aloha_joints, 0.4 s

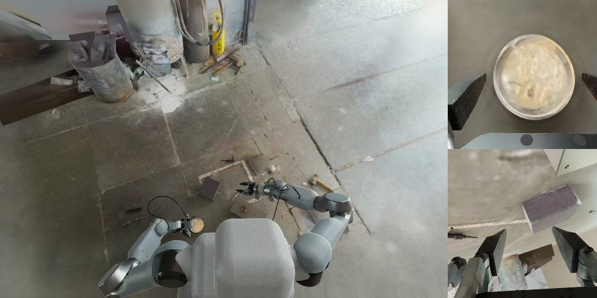R joints -14 46 -77 75 -111 -8 20, 400 -53 110, 22 77 -60, -82 48 31, 56. L joints 87 -42 -7 -81 7 -14 40, 167 235 24, 10 -60 -79, -98 -18 1, 101. Camera 60 58 1499, 41 -1 -91, -1 -100 0
[1.527, -0.729, -0.125, -1.419, 0.115, -0.248, 0.695, 1.00, -0.250, 0.808, -1.339, 1.309, -1.942, -0.133, 0.349, 0.55]

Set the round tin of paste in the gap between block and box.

[1.505, -0.753, -0.112, -1.377, 0.127, -0.267, 0.692, 1.00, -0.238, 0.717, -1.327, 1.297, -1.838, -0.092, 0.526, 0.47]
